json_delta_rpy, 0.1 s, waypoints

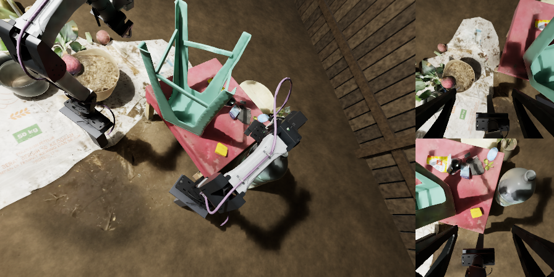R 272 -360 674, 44 -2 -90, -3 -100 0, 90. L 277 352 682, 48 1 -88, 0 -100 -1, 90. Camera -200 -163 1264, 48 -4 -88, 52 -79 32

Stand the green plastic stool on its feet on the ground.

{"right": {"position": {"x": 25.8, "y": 6.8, "z": -1.6}}}
